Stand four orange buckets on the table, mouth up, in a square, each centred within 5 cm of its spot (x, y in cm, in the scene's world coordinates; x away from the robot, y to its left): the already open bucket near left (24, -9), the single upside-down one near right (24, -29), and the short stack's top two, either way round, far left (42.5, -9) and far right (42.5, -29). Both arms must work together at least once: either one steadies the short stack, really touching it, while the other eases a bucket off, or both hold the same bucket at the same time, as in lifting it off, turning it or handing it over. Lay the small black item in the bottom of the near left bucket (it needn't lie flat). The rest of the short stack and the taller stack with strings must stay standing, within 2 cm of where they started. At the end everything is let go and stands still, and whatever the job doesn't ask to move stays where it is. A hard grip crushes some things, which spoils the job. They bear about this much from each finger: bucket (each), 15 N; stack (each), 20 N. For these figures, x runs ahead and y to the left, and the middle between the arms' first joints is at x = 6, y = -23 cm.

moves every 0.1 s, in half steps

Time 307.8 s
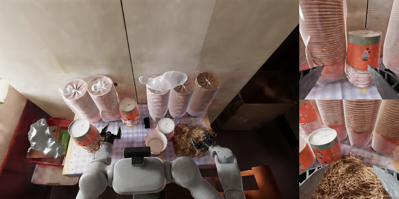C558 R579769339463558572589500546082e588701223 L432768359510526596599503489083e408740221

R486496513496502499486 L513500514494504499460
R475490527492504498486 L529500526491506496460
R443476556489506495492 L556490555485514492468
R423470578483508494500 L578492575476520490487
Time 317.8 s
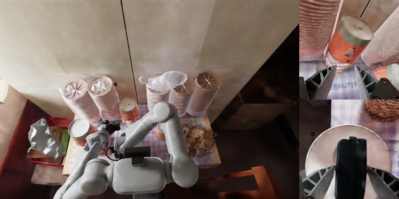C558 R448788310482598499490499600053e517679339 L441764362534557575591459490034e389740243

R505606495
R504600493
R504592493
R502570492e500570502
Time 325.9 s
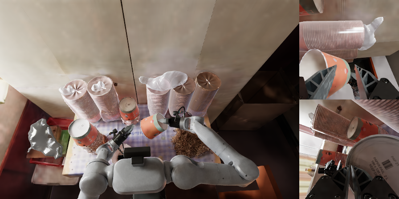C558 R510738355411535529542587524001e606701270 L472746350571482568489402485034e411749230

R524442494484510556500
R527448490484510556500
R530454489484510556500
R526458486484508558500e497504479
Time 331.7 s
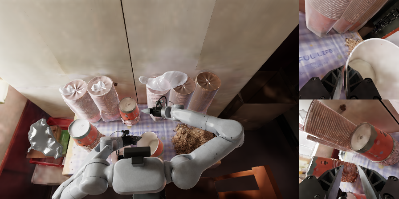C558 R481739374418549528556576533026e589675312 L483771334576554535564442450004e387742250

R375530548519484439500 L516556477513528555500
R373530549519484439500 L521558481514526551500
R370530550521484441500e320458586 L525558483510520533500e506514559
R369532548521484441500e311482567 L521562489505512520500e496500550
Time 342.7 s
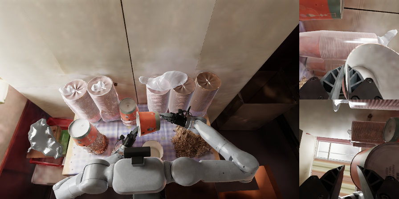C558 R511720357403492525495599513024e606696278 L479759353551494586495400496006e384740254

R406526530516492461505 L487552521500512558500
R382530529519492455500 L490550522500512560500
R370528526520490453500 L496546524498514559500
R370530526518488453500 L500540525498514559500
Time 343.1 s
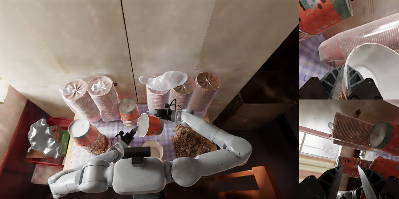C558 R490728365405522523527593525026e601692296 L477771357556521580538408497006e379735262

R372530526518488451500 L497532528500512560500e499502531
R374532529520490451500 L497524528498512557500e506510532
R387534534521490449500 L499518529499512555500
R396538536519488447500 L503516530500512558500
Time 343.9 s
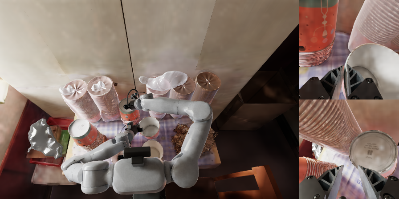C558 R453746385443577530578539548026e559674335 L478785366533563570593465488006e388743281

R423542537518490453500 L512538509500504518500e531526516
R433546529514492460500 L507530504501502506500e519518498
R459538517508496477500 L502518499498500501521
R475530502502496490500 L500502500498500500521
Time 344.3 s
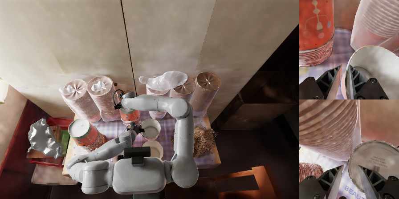C558 R443752391460585535583516554026e537672340 L479790367530565570595470487013e392746283

R494518501 L500472502500500500513
R497508497 L500450500
L499444504
L499452504
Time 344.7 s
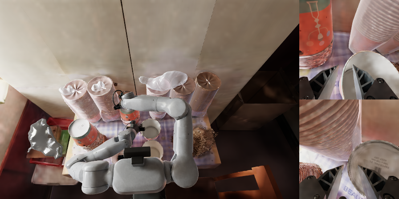C558 R442754391462585535583515554026e535673340 L479782367530566569595470487026e391745284

L499474504
L500490502
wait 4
R500504498
R500510498
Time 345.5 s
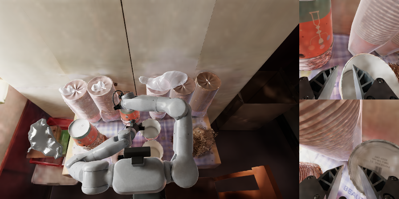C558 R442755391462585535583515554026e535674340 L479780367530565569595470487026e391745285

R499520496
R497526495
R499524496
R499518498
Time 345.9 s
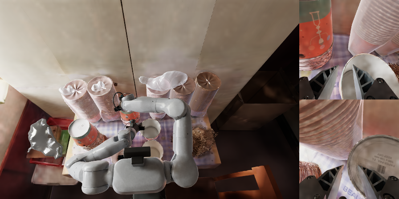C558 R442759390462585535583515554026e535675341 L479780367530565570595470487026e391745285

R500512500500500500483
R500508500500500500483
R500504500500502500490
hold
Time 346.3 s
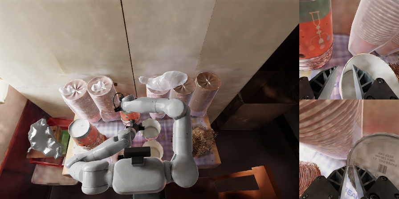C558 R442761390462586535583515554008e534676341 L479780367530565570595470487026e391745285

hold
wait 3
R500506500
R498510501
R500508502500500500495
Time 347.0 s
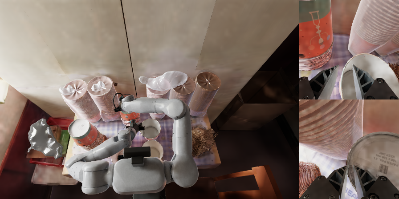C558 R442761390462585535583515554008e534677341 L479780367530565569595470487026e391745285

R500504500500500498495
R500504498
R500504498
R502504499
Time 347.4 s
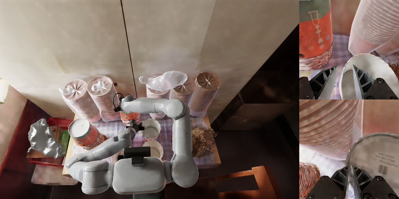C558 R441762391462585536583514554001e534677341 L479780367530565569595470487026e391745285

R502504499
R502502499
hold
R500498498
R500494498
R500472498
R500450500
R501412502 L498498500501498496500
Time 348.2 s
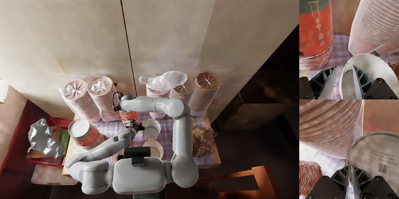C558 R442756389463587534583514554001e535673340 L479780367530565570595470487026e390745284

R505388505 L496494499502498492500
R507368504 L490486491506494477508
R513364499 L482476487509488463508
R520374484501500511500e557464479 L470476480509484455505
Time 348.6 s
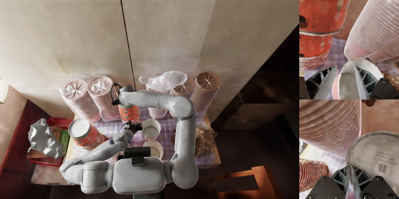C558 R444733387462586534583515554001e540663336 L477775366538554575587451490033e385741276

R528388472498500518500e577478480 L468470478511482447500
R540404464486500532500 L465474475511482445500
R545408468481500543500 L465474475511482447500
R553414478475502550500 L461474468509482447500
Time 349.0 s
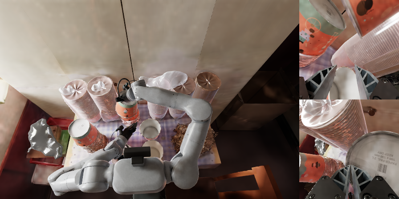C558 R449717380446580525577536553001e556662332 L472767363545531584564424493034e379734264

R554418480475502553500 L460472461509484447500e489474436
R556428483475502553500e605562466 L457470450511482447500e494474433
R556436481473502553500e595566464 L455468441509480445500
R565460477473502553500 L457468434509482447500
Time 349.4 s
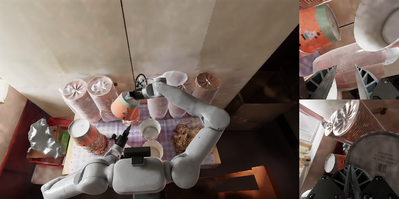C558 R460700373416553509552575541001e579674324 L463757352540500591523403490034e377729251

R575482471473502553500 L455466433511482447500
R586514461471504553500 L456468438509484449500
R593536455471504551500 L457468442508484450500
R597552450471502551500 L469476457507486465500e523500448
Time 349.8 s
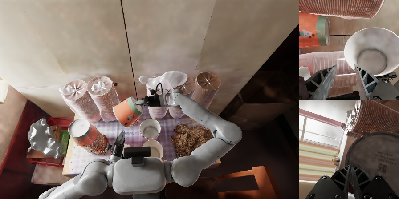C558 R475702364402518501518595525001e595689310 L455748340527480594488402482034e379727241

R595560449469502550500 L479490470504490476500e520502460
R586566451470502546500 L487496486501494488500
R578564451471502544500 L495502497
R557550462478502532500
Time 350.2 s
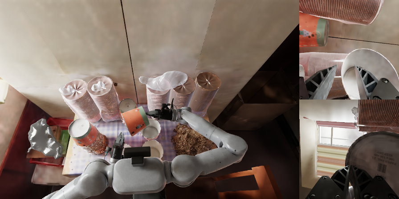C558 R491713353401484500484599506001e602698297 L453747337522477595481404481034e382727236

R537540476485502519500
R518518492494502509500
R508510500
R503500503
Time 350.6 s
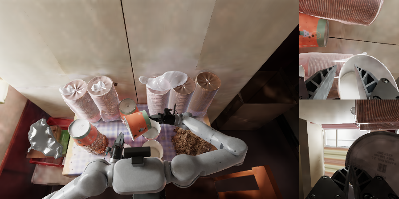C558 R494716351402478501478598501001e602700295 L453747337522477595481404481034e382727236

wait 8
L510500502
L519500505
L534500512
L545502517500500502500
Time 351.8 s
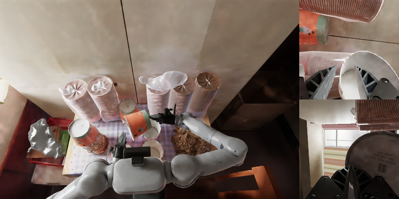C558 R495716351402478501478598502001e603700294 L458748339522478595482403482034e385731236

L545502519
L540500520
L529500515502500500472
L518500511502500500472
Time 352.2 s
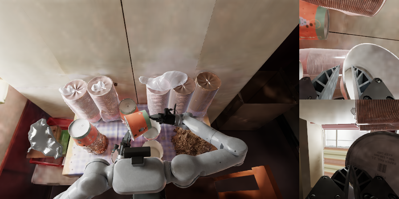C558 R495716351402478501478598502001e603700294 L464748342522478595483403481022e390738237

L509502506500500500485
L504498501
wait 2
L502498500502502500506
hold
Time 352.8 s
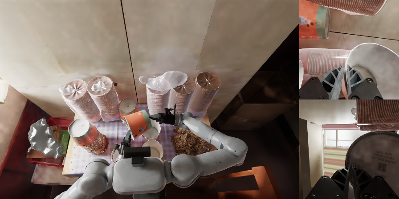C558 R495716351402478501478598502001e603700294 L465749342522478595483403482006e391739238

hold
hold
hold
R500500500500500500519
R500500500500500500519
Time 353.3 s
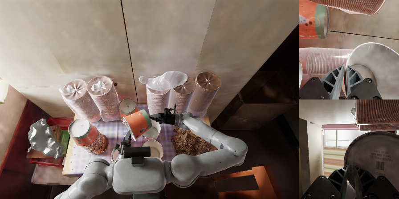C558 R495716351402478502479598502012e603700294 L466748342522477595483403481005e390739238

R500500500500500500512
hold
hold
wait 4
R513500507
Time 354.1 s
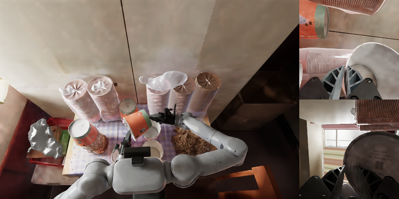C558 R495716351402478501478598502019e603700294 L466748342522477595483403481005e390739238

R525500514
R545502526 L483514502494498507500
R556502532 L468526504490498514500
R561504538 L443544507483500527500
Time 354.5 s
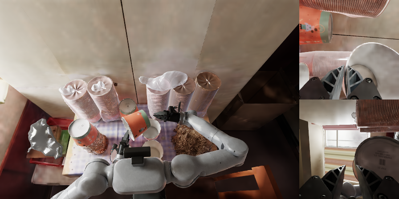C558 R504717356402478501478598501019e603699294 L461752343522484596490401486005e386735239

R557504537 L423560510478500538500
R543502527 L415566512477500544500
R528502519 L414566514474500545500
R512500509 L420560515474500545500e456422535
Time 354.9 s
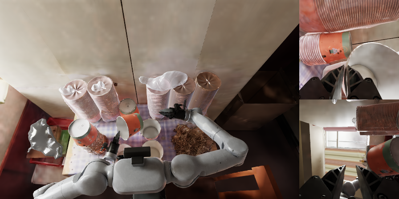C558 R512717361402479502479598502019e603699294 L443766347522510597521402505005e374719246

R501500502 L426556515474500545500e466430537
L442546508473500545500
L460534505472500547500
L477522503474502549500
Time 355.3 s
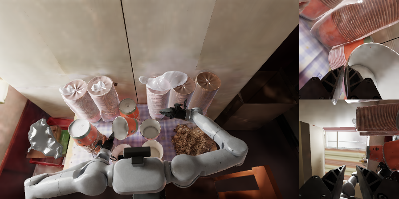C558 R512718361402479502479598502019e603699294 L431777348513537592552419525005e368708255

L485518502474502549500
L492514508474500547500e509534490
Re499488506 L495514511473498545500e521576472
Re499488506 L498516516475496541500
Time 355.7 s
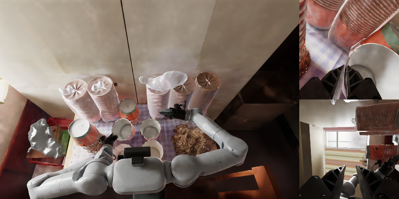C558 R512718360402478502478598501019e603699295 L428782348497557582575447539005e369712255

R500494502 L505520520480496538500
L508528516487498526500
R502504500 L511534513492498515500
L505532505494500507522
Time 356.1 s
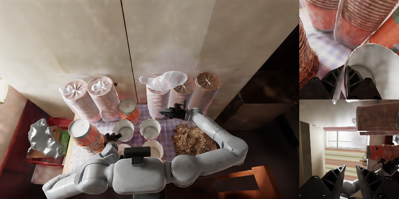C558 R512717361402478501478598501019e602698295 L428788350482564575584470545009e378731254

L505524503498500500522
L499506504500500500513
L498492508
L494466517
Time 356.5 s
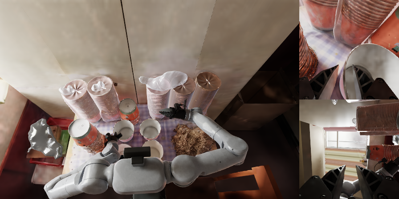C558 R512717361402478502478598502019e602698295 L428789351482565574584470546025e378732255

L487446526
L487444528
L490456522
L495478511
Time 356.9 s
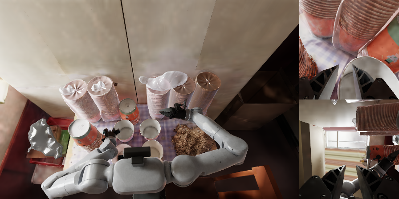C558 R512717361402478502478598502019e602698295 L426780356482564574584470546025e376730258

Re499490504 L499492504
Re499490504
hold
hold
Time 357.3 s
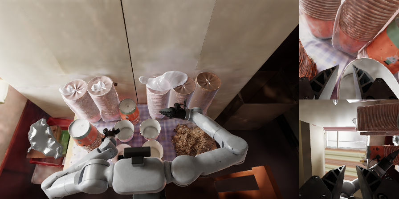C558 R512717361402478501478598502019e602697296 L426780356482564575584470545025e376729258

hold
hold
hold
hold
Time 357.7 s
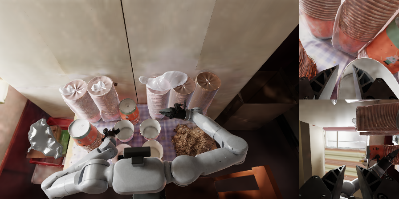C558 R512717361402479501479598502019e602697296 L426780356482564575584470545025e376729258

hold
hold
hold
hold
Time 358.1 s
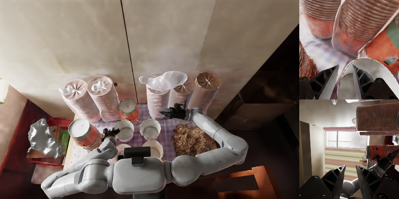C558 R512717361402479502479598502019e602697296 L426780356482564575584470545025e376729258

hold
hold
hold
hold
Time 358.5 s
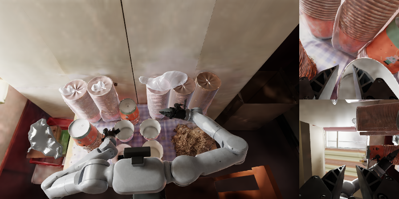C558 R512717361402479502479598502019e602697296 L426780356482564575584470545025e376729258

hold
hold
hold
hold
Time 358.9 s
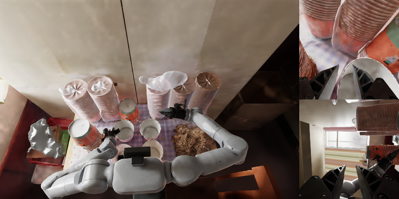C558 R512717361402479502479598502019e602697296 L426780356482564575584470545025e376729258

done
